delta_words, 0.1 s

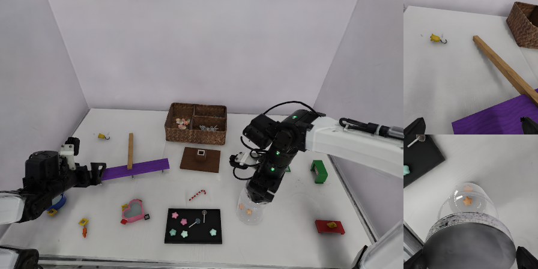R 180 542 384, -8 99 9, 52 -3 86, 85. L -358 586 490, 17 47 87, 98 -15 -11, 93. Camera 691, 1 67 75, 100 -2 0

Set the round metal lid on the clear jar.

R left 3 down 10 near 2 tipaway 2 tipleft 2 close 13 L right 0 tipaway 0
